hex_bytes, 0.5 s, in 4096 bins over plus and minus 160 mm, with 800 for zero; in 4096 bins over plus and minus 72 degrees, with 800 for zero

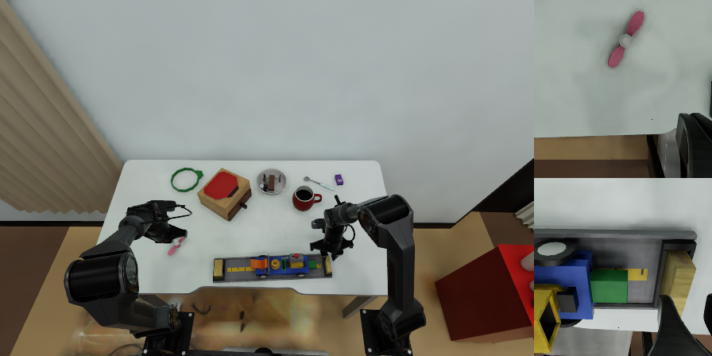R 207 1002 347, 0 97 -23, 100 2 7, 26. L -321 863 361, 1 99 14, 100 0 -4, 0. Camera 1065, -1 82 57, 100 1 0

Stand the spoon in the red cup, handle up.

C78A905FD83D95E5BEBD8800800800800800800FFF
